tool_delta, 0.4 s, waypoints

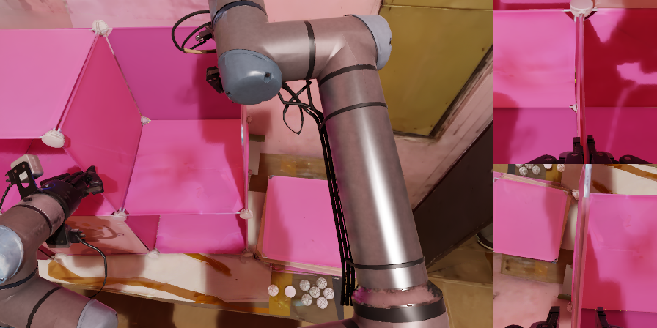R -9 493 495, 3 97 26, -100 3 0, 36. L -365 607 364, -1 57 82, -100 0 -1, 6. Camera 1187, 0 84 54, 100 0 0

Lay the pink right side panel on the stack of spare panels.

R500500500500500500464 L500500500500500500494
